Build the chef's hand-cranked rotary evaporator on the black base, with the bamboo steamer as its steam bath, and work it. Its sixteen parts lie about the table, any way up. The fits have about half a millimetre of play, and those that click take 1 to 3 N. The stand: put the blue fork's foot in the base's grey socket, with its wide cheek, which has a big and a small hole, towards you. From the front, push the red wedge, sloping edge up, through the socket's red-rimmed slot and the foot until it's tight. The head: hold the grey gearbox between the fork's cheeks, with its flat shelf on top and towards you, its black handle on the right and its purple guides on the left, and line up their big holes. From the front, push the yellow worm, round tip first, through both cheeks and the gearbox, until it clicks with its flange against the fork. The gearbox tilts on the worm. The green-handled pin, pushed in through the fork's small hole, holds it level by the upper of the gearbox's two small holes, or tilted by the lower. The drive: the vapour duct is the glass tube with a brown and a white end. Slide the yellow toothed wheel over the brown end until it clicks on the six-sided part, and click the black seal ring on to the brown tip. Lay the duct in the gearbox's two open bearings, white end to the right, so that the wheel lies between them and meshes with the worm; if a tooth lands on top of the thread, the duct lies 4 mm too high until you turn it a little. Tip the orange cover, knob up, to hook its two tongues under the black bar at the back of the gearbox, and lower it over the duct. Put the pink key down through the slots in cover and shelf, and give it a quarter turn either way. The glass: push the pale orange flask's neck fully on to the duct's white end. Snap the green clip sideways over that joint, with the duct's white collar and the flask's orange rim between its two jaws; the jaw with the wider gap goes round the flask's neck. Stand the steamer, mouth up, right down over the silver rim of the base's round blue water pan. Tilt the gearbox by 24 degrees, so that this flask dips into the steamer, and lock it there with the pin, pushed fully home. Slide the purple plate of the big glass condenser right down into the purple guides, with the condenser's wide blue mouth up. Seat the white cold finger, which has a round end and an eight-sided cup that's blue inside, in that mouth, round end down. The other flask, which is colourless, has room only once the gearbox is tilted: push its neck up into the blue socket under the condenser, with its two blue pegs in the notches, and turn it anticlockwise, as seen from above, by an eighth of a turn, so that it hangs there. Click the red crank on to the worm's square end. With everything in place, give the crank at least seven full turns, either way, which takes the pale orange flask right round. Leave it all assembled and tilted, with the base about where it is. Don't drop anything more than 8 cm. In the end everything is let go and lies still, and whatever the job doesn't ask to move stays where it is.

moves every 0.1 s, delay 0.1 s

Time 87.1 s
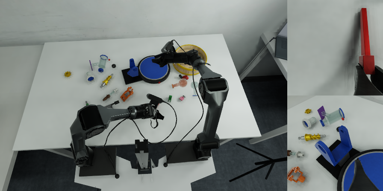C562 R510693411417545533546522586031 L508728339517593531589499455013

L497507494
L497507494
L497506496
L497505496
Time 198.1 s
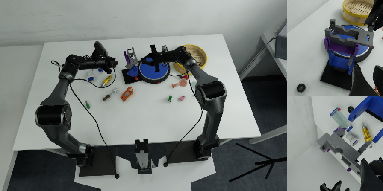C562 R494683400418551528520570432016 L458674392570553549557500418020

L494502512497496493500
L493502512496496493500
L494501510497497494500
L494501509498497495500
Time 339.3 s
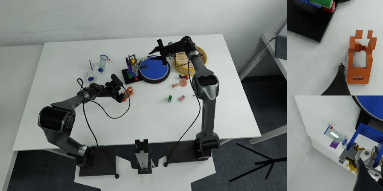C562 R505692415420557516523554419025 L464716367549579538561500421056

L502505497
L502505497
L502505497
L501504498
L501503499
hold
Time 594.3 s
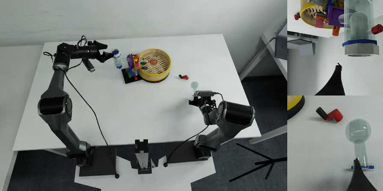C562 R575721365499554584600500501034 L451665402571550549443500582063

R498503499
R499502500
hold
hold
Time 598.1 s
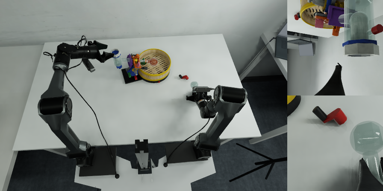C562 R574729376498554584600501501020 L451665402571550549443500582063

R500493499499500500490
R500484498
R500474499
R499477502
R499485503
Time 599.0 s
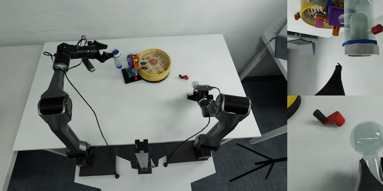C562 R574724374499557582600501501020 L451665402571550549443500582063

R499493504
R500496503
R500498501
R500498501
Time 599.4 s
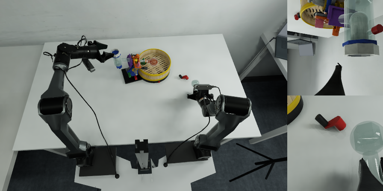C562 R574723375498556583600501502020 L451665402571550549443500582063

hold
hold
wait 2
R500499503499503504490
R499498506499506507490
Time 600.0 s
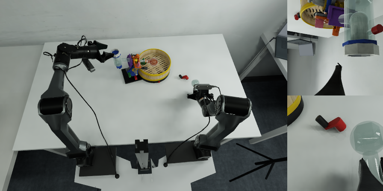C562 R574722376498555583600502501020 L451665402571550549443500582063

R497497509497510512490
R496497510496513516490
R495497510495515519490
R493497509495516520490
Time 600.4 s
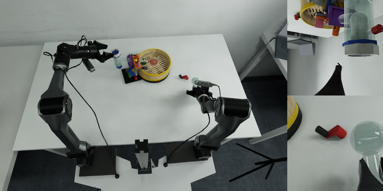C562 R573721379499557582598516489020 L451665402571550549443500582063

R491496508495515521490
R489495507495515521490
R486494506495515521490
R484494506494514521490
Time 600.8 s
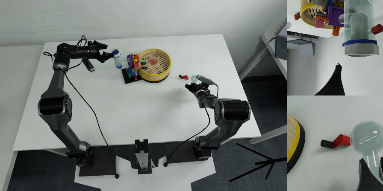C562 R569718382499562579589536473020 L451665402571550549443500582063

R482493505494514522490
R480493504494513522490
R477493502494513522490
R476492501493513522490
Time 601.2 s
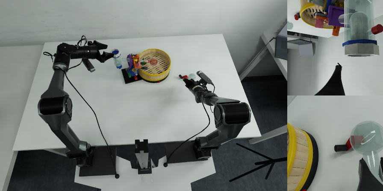C562 R562715384496566575574553458020 L451665402571550549443500582063

R474491499493512522490
R472491498493511522490
R470491497492511522490
R469491496491510522490
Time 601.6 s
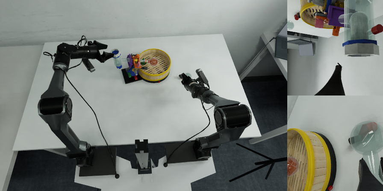C562 R554711384490570571553564445020 L451665402571550549443500582063

R467495495490510522490
R466499494490510522490
R466504492489511521490
R466508492488510520490
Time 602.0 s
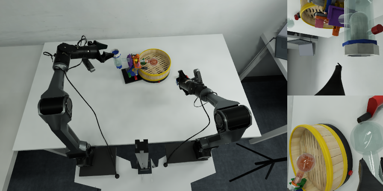C562 R545709383481572567531569434020 L451665402571550549443500582063

R465510491487509519490
R465512491486509519490
R463512489485509520490
R463511489485509520490
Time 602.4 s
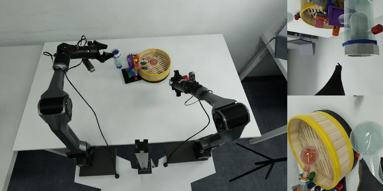C562 R534710381473575561510565425020 L451665402571550549443500582063

R461510487485509520490
R460509487484509520490
R460509486484508520490
R459508485483508520490
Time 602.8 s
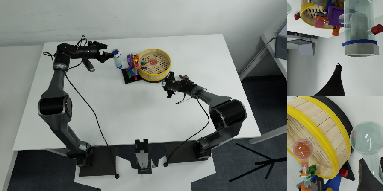C562 R523711378463576554488553416020 L451665402571550549443500582063

R459506484483508520490
R458505483483507519490
R458504482482507519490
R459503482482506519490
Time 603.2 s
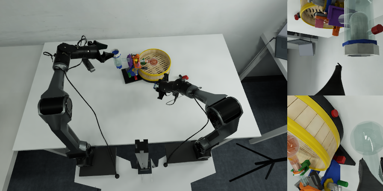C562 R510711374452575546471536411020 L451665402571550549443500582063

R460502482482506518490
R462501482483505517490
R473502485487503512490
R476504486488503511490
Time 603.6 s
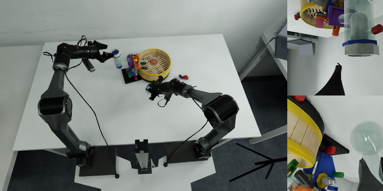C562 R499710370442572539458514411020 L451665402571550549443500582063

R476505486488502510490
R478505487489501509490
R482509489492500507490
R488512491494499505490
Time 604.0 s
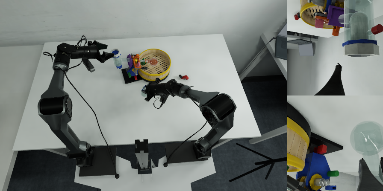C562 R494710368439570536454505411020 L451665402571550549443500582063

R491514492495499503490
R493515492495498502490
R495516491496498501490
R496516492496498501490
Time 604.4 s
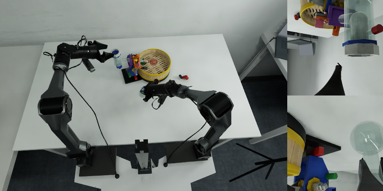C562 R492712368437569535453502412020 L451665402571550549443500582063

R496516492496498501490
R496515492497498501490
R496512492497498501490
R497509492497498501490
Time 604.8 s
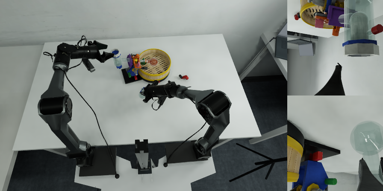C562 R492715367437569534453501412020 L451665402571550549443500582063

R497507493497498501490
R497507492497498501490
R497507492497498501490
R497507492496499501490
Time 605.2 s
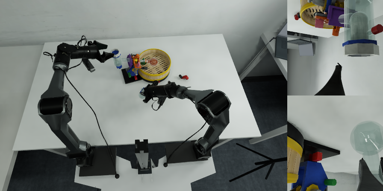C562 R492716367437569534453501412020 L451665402571550549443500582063

R497506493497499501490
R497503495
R497501497
R498500498
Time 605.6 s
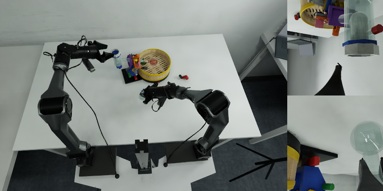C562 R492717366436570532454499411020 L451665402571550549443500582063

hold
hold
hold
hold
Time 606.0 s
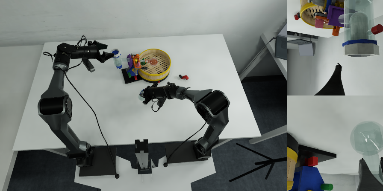C562 R491717366436570532454498411020 L451665402571550549443500582063

R500500500500500500517
R500500500500500500517
R500500501500500500511
R501500501
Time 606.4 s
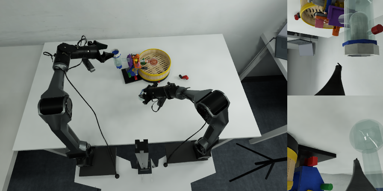C562 R491717365436570532454498411035 L451665402571550549443500582063

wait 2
R504497499
R508494498
R515485492
R522478488
R518483491
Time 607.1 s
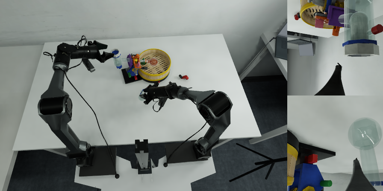C562 R494713364435569532455498411035 L451665402571550549443500582063

R511492495
R505498498
R504500499
R503500500
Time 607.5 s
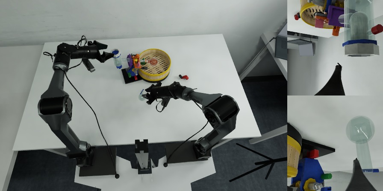C562 R496711362435570531455498411035 L451665402571550549443500582063

R503499500
R502499500
hold
hold
hold
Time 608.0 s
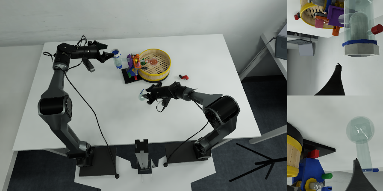C562 R497711362435570532455498411035 L451665402571550549443500582063

hold
R507498498503497498500 L499505498501499504475
R514497495506494497500 L497511496503498508475
R524495489511490494500 L492519491506497515485
R529494485515486492500 L489523490509496520500
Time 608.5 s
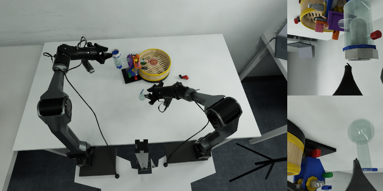C562 R501710361436569532458503409035 L450668400567554551441496581039

R532494481517484490500 L487524487510497522500
R532495480518483489500 L485523487511497523500
R530497478518483489500 L484522486511499523500
R529499478518483489500 L484520485512500523500
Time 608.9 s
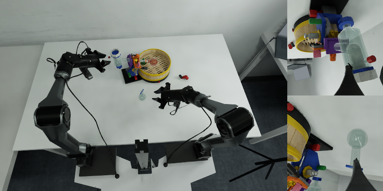C562 R512708355437569535475524406035 L445676394550564558443474578039

R527501476518483488500 L484517484512501523500
R526502475518483488500 L484515484513502523500
R523503476518483488500 L484513484513503523500
R521504478517483488500 L484512484514504523500
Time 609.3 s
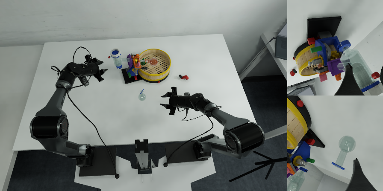C562 R521708349438569537492542410035 L441682388537568564452455576039

R513500491518483489500 L486509484514505523500
R506495503518483489500 L486508484514505523500
R499490515519482490500 L488506484514506522500
R496485523519483491500 L489505484515507522500
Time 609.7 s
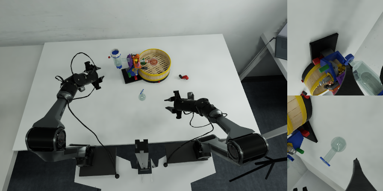C562 R525707346439569540517560422035 L436686380522567571471435570039

R495484528519483491500 L491503488515508521500
R494485529518484492500 L492502492514509521500
R494486529518484492500 L493501501513510522500
R494487529519484492500 L494500509512511522500
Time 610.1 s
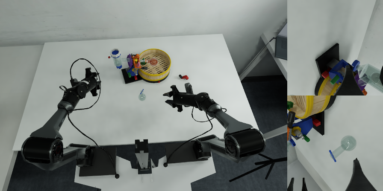C562 R524702354437565542535572440035 L432689376514562577493423563039

R494487530519485491500 L497499515512512523500
R494487530519485491500 L498500517511512523500
R494488530519485491500 L501503517510513522500
R495488530519485491500 L503504517509513522500
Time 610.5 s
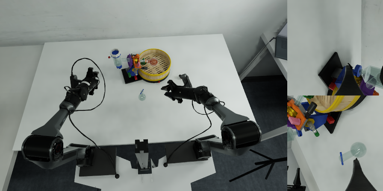C562 R522699362436563544549578460035 L430689379510557581516418556039

R495489530519485491500 L505504517510514521500
R495489529519486490500 L507503516510514521500
R495489529520486490500 L509503515510515520500
R496489529520486490500 L511503514510516520500
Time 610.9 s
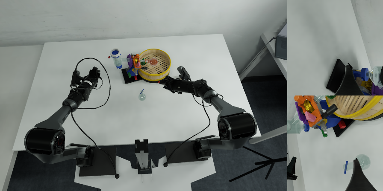C562 R520695371434559546562578489035 L431690384509552585544422544039

R496490530520486490500 L514503513510516520500
R496490529520487491500 L516503512510517519500
R496491529520487491500 L519504511510517519500
R496491528520488490500 L520504510509518518500
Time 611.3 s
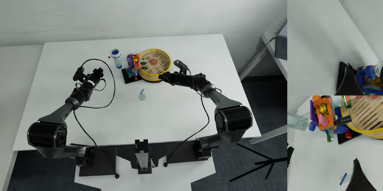C562 R519692380432555549569571515035 L434692388513547587566430528039

R497491528519488490500 L522505508509519518500
R497491528519488490500 L524505507509519517500
R497492527519489490500 L526506506510520516500
R497493526519489491500 L527506504510521516500
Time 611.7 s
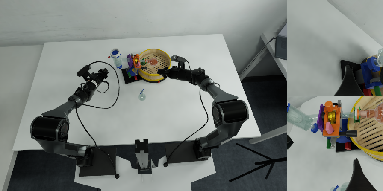C562 R518690388432552551572557538035 L439694390521544587582443509039

R497494525518490491500 L529507502510521515500
R498494524517490491500 L530508500510521514500
R498494522516491492500 L532510497509522513500
R498494521515492492500 L532511495509522512500
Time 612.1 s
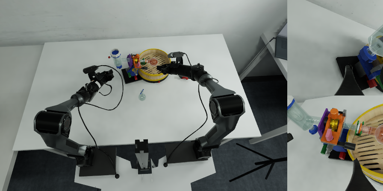C562 R517688394430549552572542556035 L446697391532541585589457487039

R498495520514493493500 L533512492509523512500
R498495519513493494500 L534512490509523511500
R498496517512494494500 L534512487509523510500
R498496516512494495500 L535513485508524509500
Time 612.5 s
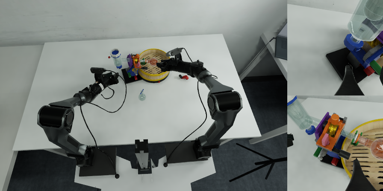C562 R517687399430547554570529565035 L454700390544540580589470466039

R499497512508496497500 L535514482508524508500
R499498508505498499500 L534514480508525507500
R499499505 L533514477508525506500
R498499504 L533514475507525506500
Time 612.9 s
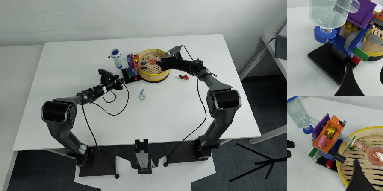C562 R517687401429545554568522570035 L463705385559539570580482443039

R498500504 L531514472507525505500
R498500504 L530515471506524504500
R498500503 L528514469506524502500
R499499502 L526513469505523501500
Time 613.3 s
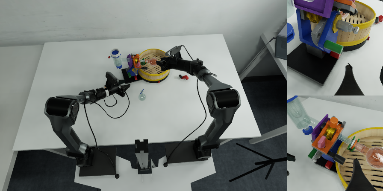C562 R517687402429545555568521570035 L472710377574539555562493422039

L519508477503516500500
L516507478503514500500
L515506479502513499500
L514506480502512499500
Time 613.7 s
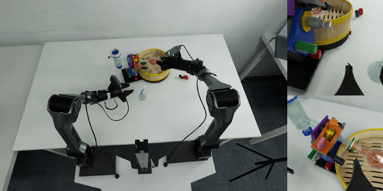C562 R517687402429544555568521570035 L477712371581539544549497413039

L513506481501512499500
L511505482501510499500
L510505484500509499500
L509503486500508498500
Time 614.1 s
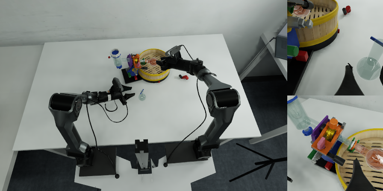C562 R517687402429544555568521571035 L479714367584539537541499409039

L509503486500508498500
L509503486500508498500
L508503487500508498500
L507502488500506498500
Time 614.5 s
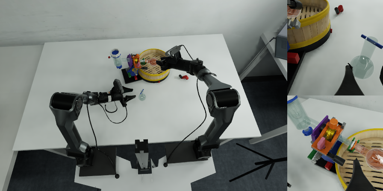C562 R517687402429544555568521571035 L480714365586538533536500407039

L506501491500505498500
L505500494500503498500
L505501494499503498500
L505501495
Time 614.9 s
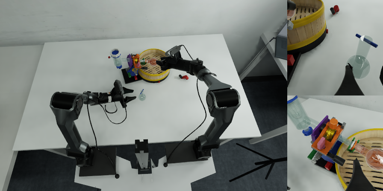C562 R517687402429544555568521571035 L481715363587538531533500406038

L505500495
L504500496
L503500497
hold
